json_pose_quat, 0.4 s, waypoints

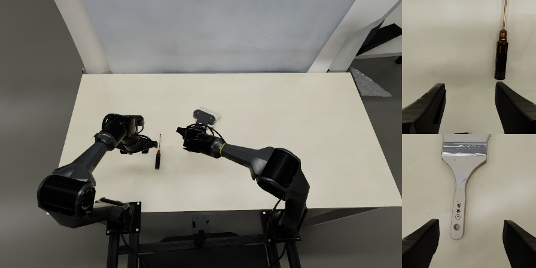R 290 17 136, 49 -8 -87, -35 -93 -12, 61. L 224 248 124, 7 0 -100, 5 -100 0, 50. Camera -119 13 953, 46 0 -89, 4 -100 2
{"right": {"position": [0.290, 0.017, 0.136], "rotation": [0.011, -0.948, 0.185, -0.257], "gripper": 0.061}, "left": {"position": [0.224, 0.248, 0.124], "rotation": [0.001, 0.999, 0.027, 0.035], "gripper": 0.050}}

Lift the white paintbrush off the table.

{"right": {"position": [0.280, 0.045, 0.117], "rotation": [-0.008, -0.938, 0.205, -0.280], "gripper": 0.054}, "left": {"position": [0.226, 0.233, 0.113], "rotation": [-0.003, 0.999, 0.022, -0.024]}}
